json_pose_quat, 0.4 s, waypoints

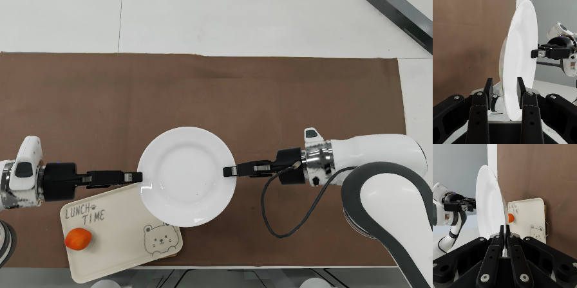R 468 -40 332, -7 90 -44, 2 -43 -90, 5. L 454 169 343, 6 -90 -43, 4 -43 90, 33. Camera 448 0 872, 16 -2 -99, 0 -100 2
{"right": {"position": [0.468, -0.040, 0.332], "rotation": [0.531, -0.847, -0.027, 0.022], "gripper": 0.005}, "left": {"position": [0.454, 0.169, 0.343], "rotation": [0.534, 0.845, 0.030, 0.014], "gripper": 0.033}}

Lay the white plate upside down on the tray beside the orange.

{"right": {"rotation": [0.531, -0.847, -0.027, 0.021], "gripper": 0.000}, "left": {"position": [0.455, 0.153, 0.334], "rotation": [0.533, 0.845, 0.030, 0.018]}}
